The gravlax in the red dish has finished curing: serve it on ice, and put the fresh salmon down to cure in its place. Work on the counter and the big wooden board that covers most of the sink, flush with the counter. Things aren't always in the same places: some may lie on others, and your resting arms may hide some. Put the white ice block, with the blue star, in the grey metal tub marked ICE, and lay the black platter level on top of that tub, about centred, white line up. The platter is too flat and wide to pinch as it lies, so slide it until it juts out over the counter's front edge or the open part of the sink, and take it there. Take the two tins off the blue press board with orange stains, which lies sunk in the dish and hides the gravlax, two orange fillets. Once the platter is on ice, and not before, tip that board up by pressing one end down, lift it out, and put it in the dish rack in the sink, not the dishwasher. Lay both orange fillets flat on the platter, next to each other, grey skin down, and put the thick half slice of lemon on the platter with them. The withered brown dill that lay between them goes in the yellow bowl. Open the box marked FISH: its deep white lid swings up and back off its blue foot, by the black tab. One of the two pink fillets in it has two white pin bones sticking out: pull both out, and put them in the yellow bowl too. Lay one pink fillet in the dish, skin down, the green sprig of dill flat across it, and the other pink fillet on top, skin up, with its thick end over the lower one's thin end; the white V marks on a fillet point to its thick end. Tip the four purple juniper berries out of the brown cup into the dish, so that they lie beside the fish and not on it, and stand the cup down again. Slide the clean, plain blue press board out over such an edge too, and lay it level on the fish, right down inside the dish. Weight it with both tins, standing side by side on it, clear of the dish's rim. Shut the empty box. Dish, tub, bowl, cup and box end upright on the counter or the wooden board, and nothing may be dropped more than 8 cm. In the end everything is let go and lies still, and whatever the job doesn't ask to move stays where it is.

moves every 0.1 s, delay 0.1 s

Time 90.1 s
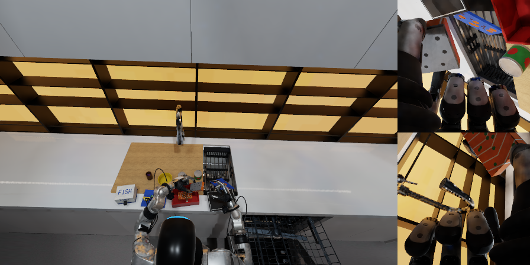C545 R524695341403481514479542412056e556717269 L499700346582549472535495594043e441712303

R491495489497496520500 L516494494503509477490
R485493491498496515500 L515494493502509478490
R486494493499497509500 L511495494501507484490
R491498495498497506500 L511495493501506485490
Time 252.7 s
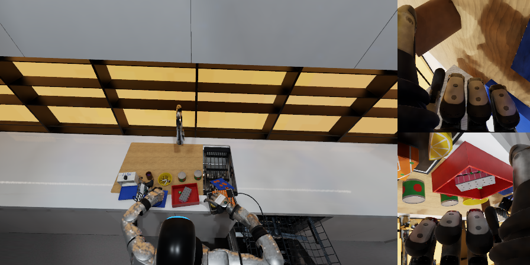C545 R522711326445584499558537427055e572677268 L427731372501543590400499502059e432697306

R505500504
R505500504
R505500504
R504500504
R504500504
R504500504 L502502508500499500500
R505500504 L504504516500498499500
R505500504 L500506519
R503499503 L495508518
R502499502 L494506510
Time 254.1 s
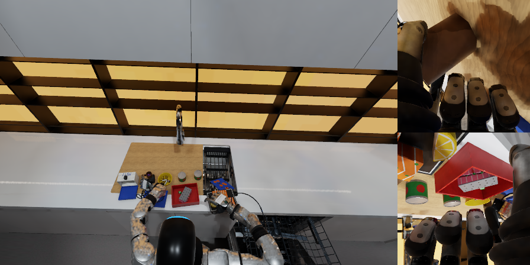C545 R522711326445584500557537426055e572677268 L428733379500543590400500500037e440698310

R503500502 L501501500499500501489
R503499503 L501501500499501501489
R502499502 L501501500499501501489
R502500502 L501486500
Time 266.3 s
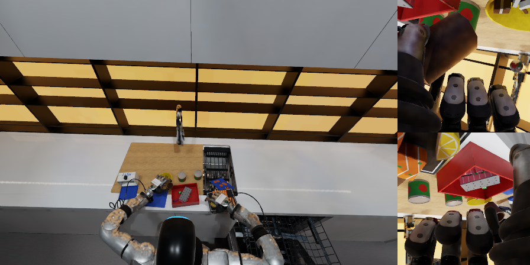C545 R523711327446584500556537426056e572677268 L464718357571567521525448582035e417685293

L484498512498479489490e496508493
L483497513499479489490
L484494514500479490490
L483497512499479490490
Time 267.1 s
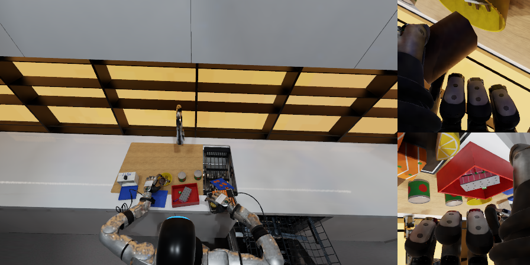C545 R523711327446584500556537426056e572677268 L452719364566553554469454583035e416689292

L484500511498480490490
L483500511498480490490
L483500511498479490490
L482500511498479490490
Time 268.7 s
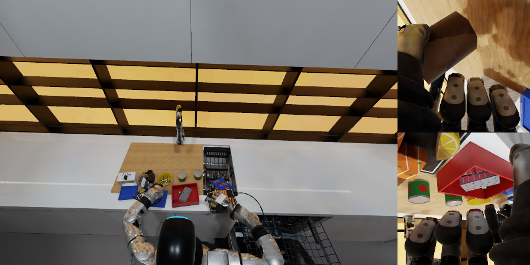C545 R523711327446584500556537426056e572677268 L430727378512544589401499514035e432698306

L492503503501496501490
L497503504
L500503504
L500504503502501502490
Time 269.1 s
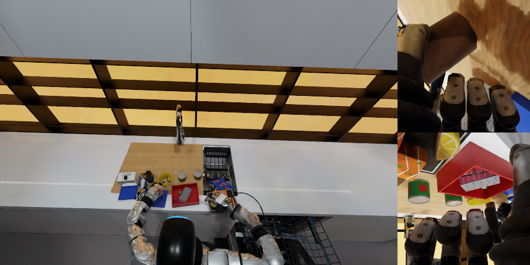C545 R523711327446584500556537426056e572677268 L428730378507545589400501507035e435700307

L500504503502501502490
L500504503
L500501503502501502490
L501498503502501503490
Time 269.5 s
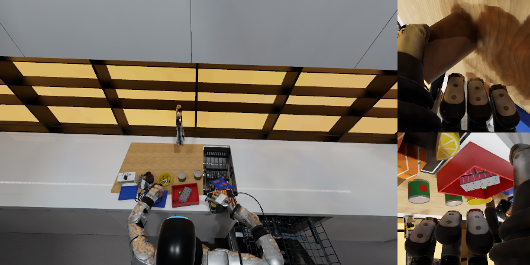C545 R523711327446584500556537426056e572677268 L427733378506544589400502506035e436702307

L502496503501501503490
L502496503501502503490
L501495503501502503490
L501495503501502503490
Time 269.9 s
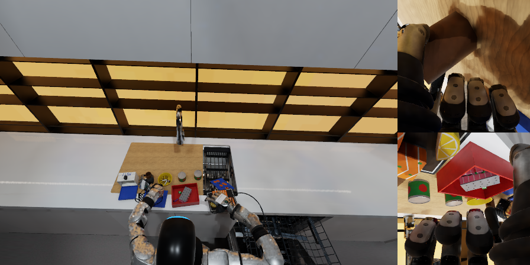C545 R523711327446584500556537426056e572677268 L427733378506544590400502506035e437702307

L501495503501502503490
L501495503501502502490
L501495503501502502490
L502495503501502502490
L502495503501502503490
L501495503501502503490
L501495503501501503490
L502495503501502503490
L501495503501502502490
L502495503502502502490
L502495503502502502490
L502495503502502502490
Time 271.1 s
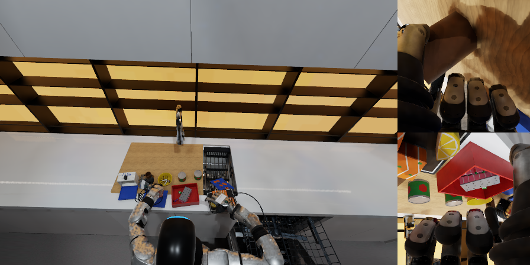C545 R523711327446584500556537426056e572677268 L427733378506544590400502506035e437702307

L502495503501502503490
L502495503501502503490
L502495503501502503490
L503495503501502502490
L502495503501502503490
L502495503
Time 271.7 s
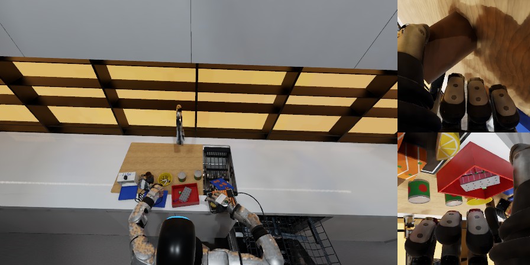C545 R523711327446584500556537426056e572677268 L427733378506544589400501506035e437702307

L502495503
L502495503
L504496504503502502490
L505499504503502502490
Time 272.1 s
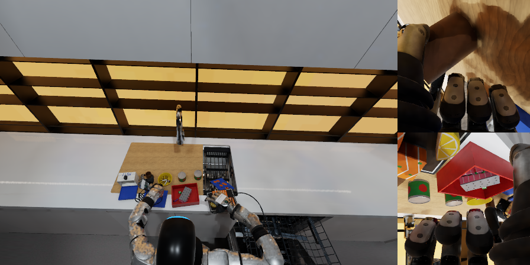C545 R523711327446584500556537426056e572677268 L427733379506544590400500507035e437702307

L504499504502502501490
hold
L500499501501500501522
L500499500501500501522
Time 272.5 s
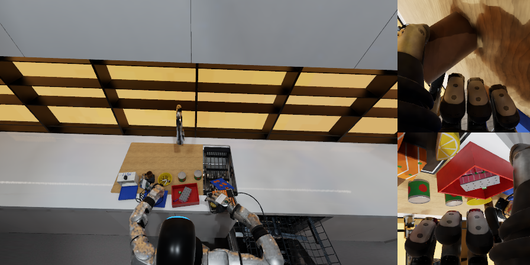C545 R523711327446584500556537426056e572677268 L429733380507543590400499508037e438702307

L500498500501500501512
hold
L499492488
L498485476
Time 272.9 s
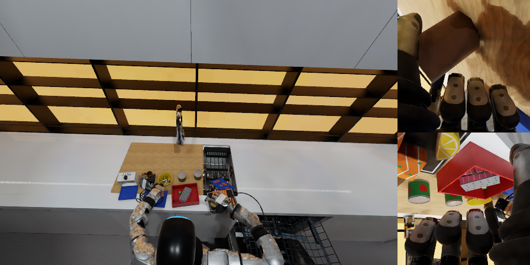C545 R523711327446584500556537426056e572677268 L428732379506542591400498508050e437702307

L504487473498506499500
L512491477495511499500
L513496483493516501500
L512500486491519502500
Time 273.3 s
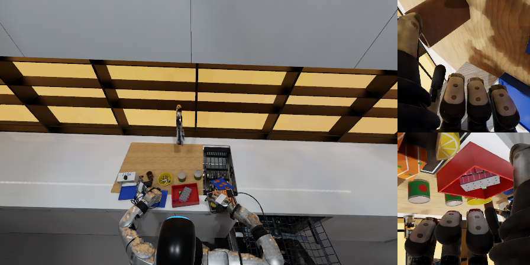C545 R523711327446584500556537426056e572677268 L427727371511545589401495515050e427700301

L511504488490520503505
L511506488489521503505
L511505488490521504500
L510504489490521504500e488491488
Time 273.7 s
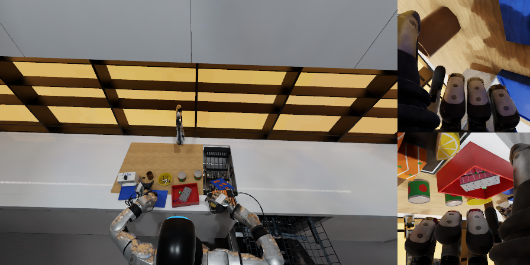C545 R523711327446584500556537426056e572677268 L430728367529555578408495538053e421695297

L510503489491521504500
L508502490491520504500
L507501490491520504505
L508503489490520504505
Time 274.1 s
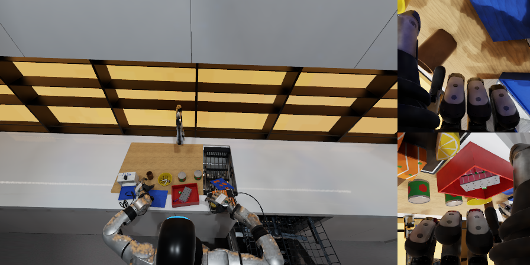C545 R523711327446584500556537426056e572677268 L433729363545567559422498563055e417691292

L508503489491520504505
L509503489491520504500
L508503489491520504500
L508502489491520504500
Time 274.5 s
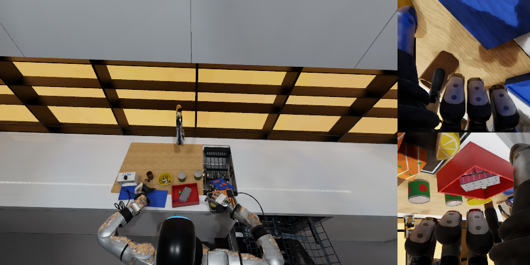C545 R523711327446584500556537426056e572677268 L435730360553574541437502577058e415687290

L507502490491521504500
L508501490492521504500
L507501490492521504505
L505501490492520504505
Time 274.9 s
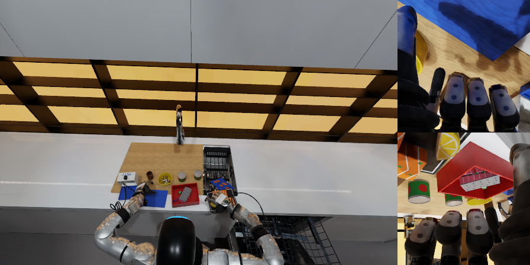C545 R523711327446584500556537426056e572677268 L439731356557580518459509591059e414684288

L505501491492520504500
L504501491492519505500
L501500495495512503500
L500503497497507502500
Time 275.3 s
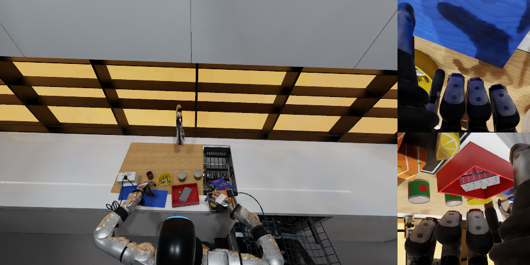C545 R523711327446584500556537426056e572677268 L441731353555583497480517597061e414682288

L500506499498503500500
L501507499499503500500
L500508499499502500500
L500508499499502500500
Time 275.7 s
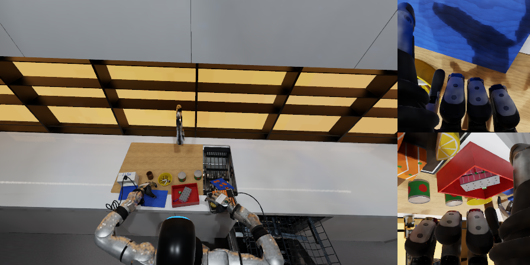C545 R523711327446584500556537426056e572677268 L442733352553584491487519597061e415683289

L499506499
L499503500
hold
hold
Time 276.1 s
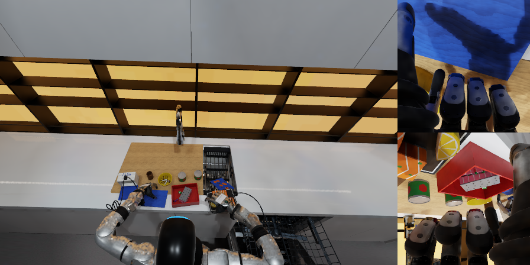C545 R523711327446584500556537426056e572677268 L442735352553584489488520597061e415684289

hold
hold
hold
hold
hold
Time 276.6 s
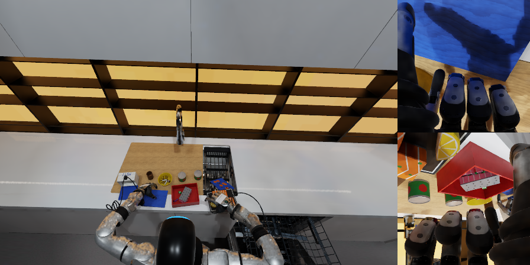C545 R523711327446584500556537426056e572677268 L441735352553584489487520597061e415684289

hold
hold
L500506500499501500500
L501511500
L500511498
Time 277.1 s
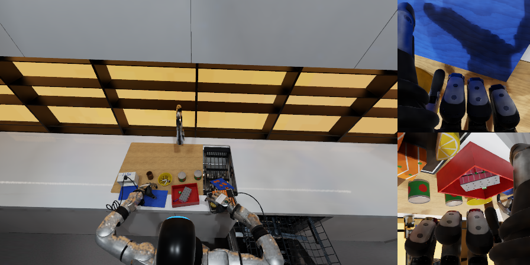C545 R523711327446584500556537426056e572677268 L442736352554583489488521597061e415684289

L498509495
L498505489
L497504484
L498504475
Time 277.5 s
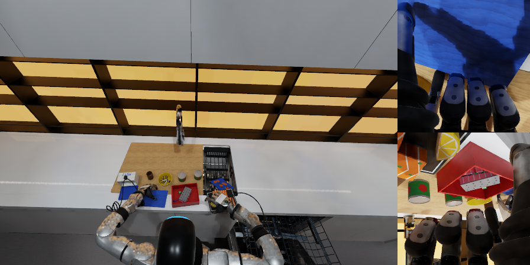C545 R523711327446584500556537426056e572677268 L441738350553584490488519597061e414684288

L500503470
L501503470
L503503473
L503503483
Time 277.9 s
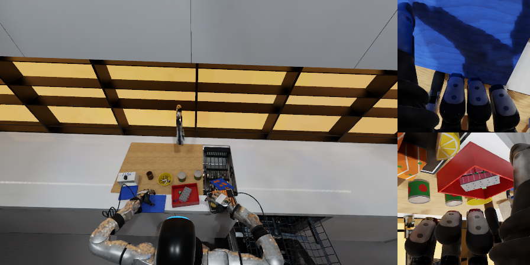C545 R523711327446584500556537426056e572677268 L440738342552585491487519597061e412682283

L502503490
L502492497
L501481499
L500478496506501501500
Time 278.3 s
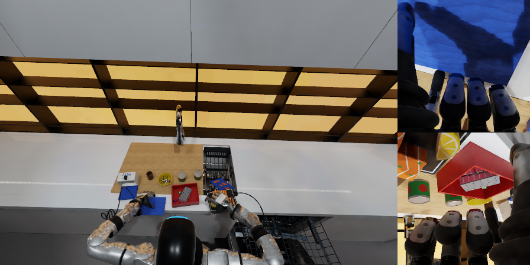C545 R523711327446584500556537426056e572677268 L440736340553584490488519597061e412680280

L500482492513503502500
L502487488518505502500
L504488487520507503500
L503492485520507503500
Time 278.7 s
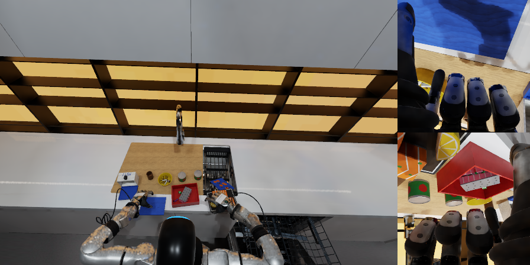C545 R523711327446584500556537426056e572677268 L439729338551586503489503599061e411675274

L503494485520508503500
L503497485520507503494
L502499485520507503494
L501501484520506503491
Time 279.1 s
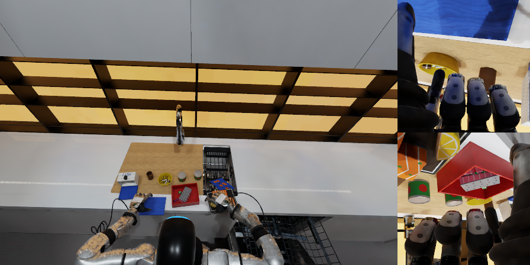C545 R523711327446584500556537426056e572677268 L439726334548585522497476597060e412672269

L500502484520506504492
L500503483520506504490
L500504484520506504493
L499505484520506504490
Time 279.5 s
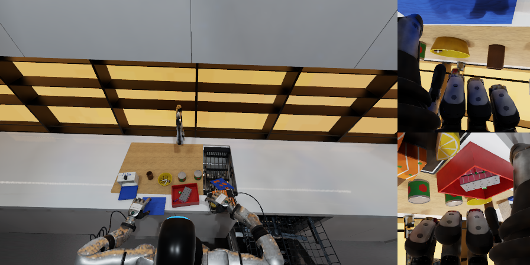C545 R523711327446584500556537426056e572677268 L440725329547578541505451587047e412673269

L497506485520505504492
L497507484519505505490
L496509484519505505493
L496516482519505505500
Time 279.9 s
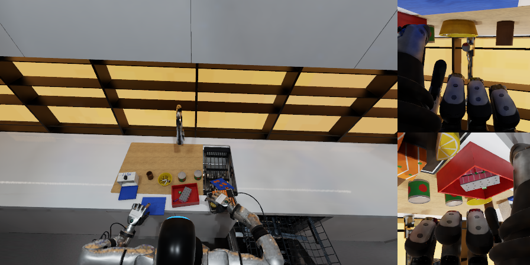C545 R523711327446584500556537426056e572677268 L440726326548566557512430571032e411680271

L495522480519505505500
L495518484512503505500
L495509494514502505500
L500503502517504504500
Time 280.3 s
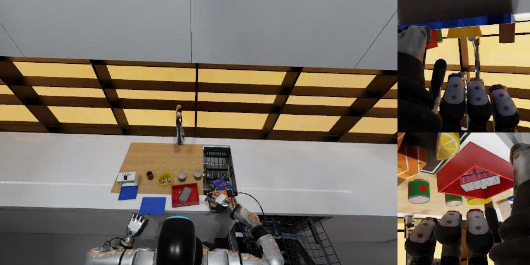C545 R523711327446584500556537426056e572677268 L438734319548557566518420557031e411692269

L499513494512503503500
L498508497511504504500
L500508498507504503500
L502509498505503503500
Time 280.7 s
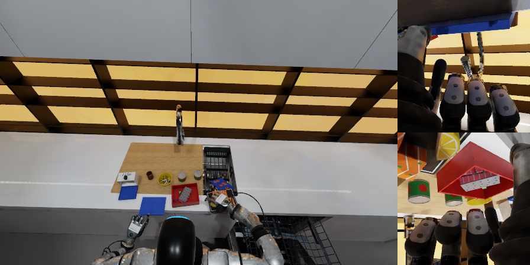C545 R523711327446584500556537426056e572677268 L438737319549547573520412543031e413702263

L504509498503503502500
L504510497502502502500
L504511497502502501500
L504510497
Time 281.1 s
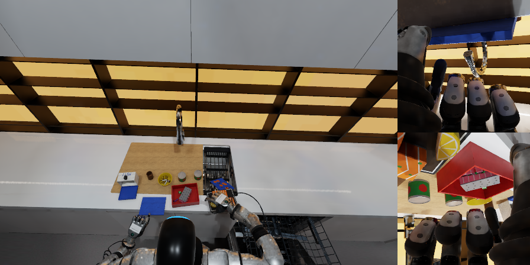C545 R523711327446584500556537426056e572677268 L439739320549543576522410537031e416707262

L503507496
L502504496498502501500
L503504495
L503504495
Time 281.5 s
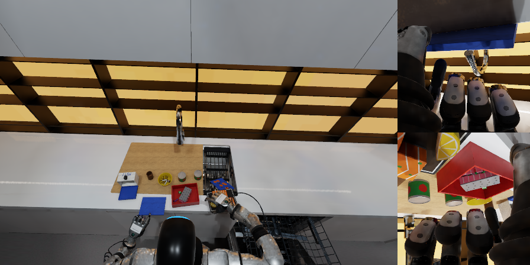C545 R523711327446584500556537426056e572677268 L439740320549542576523409535031e417710261

L503504495
L504504495
L503504495
L503504495
L503504495
L504503495
L504503495
L504503496
L503503496
L503503497
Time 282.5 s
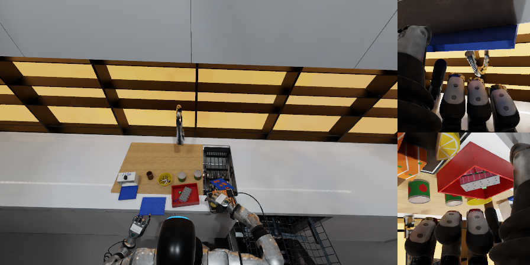C545 R523711327446584500556537426057e572677268 L439740320549542576523409535031e417710261

L503503497
L503503497
L503503496
L503503496
L502502497
L502502498
L502502498
L502502498
L501502498
L502502498
L501501498
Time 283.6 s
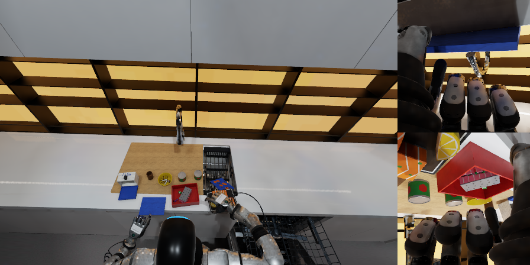C545 R523711327446584500556537426057e572677268 L440741320550543576523410536031e418710261

L501501498
L501501498
L508499505500497500500
L514498511500494500500
L516498515500495500500
L513499517
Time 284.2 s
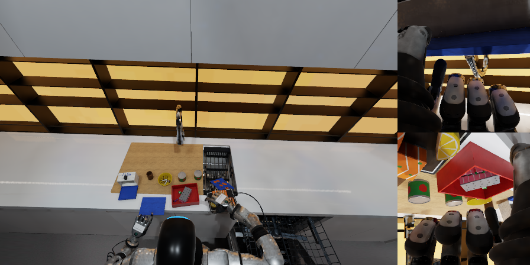C545 R523711327446584500556537426057e572677268 L443740323546543578522410537031e419711260

L508500511e505507500
L505501503e504505496
L501500500499500500471
L500499500500500501471
